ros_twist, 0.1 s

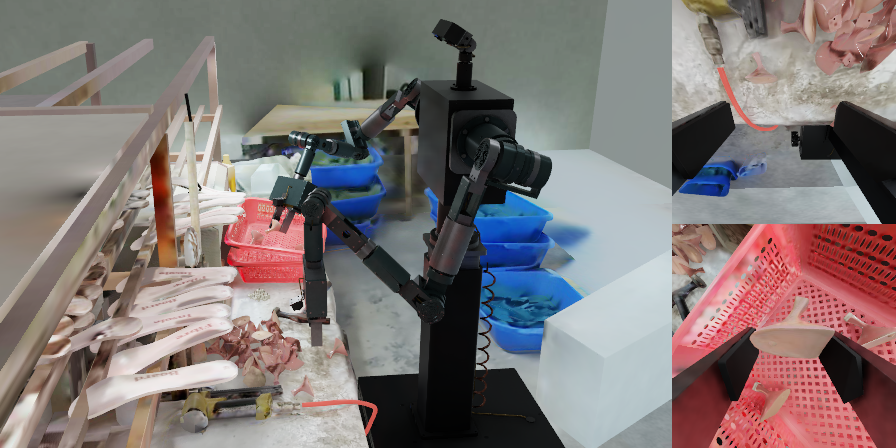R 485 -217 147, 41 38 -83, 56 -82 -10, 48. L 421 416 134, -1 1 -100, -1 -100 -1, 80. Camera 516 1775 882, -10 -93 -34, -99 10 0

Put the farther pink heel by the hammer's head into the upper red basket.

right_twist: {linear: {x: -0.069, y: -0.246, z: -0.039}, angular: {x: -0.06, y: -0.03, z: -0.03}}
right_gripper: {position: 0.043}
left_twist: {linear: {x: 0.000, y: 0.000, z: 0.000}, angular: {x: 0.00, y: 0.00, z: 0.00}}
left_gripper: {position: 0.080}
